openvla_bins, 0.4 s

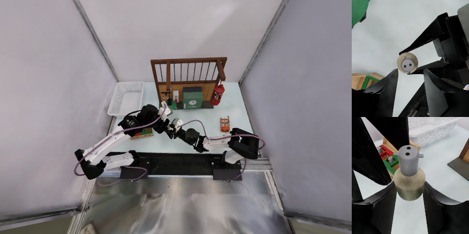R -57 69 853, -83 -47 30, 56 -72 40, 39. L -68 49 796, 62 -3 79, 58 69 -43, 43. Camera 961, -2 -50 -86

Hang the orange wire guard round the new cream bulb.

163 118 159 128 144 154 0 111 94 129 163 176 107 195
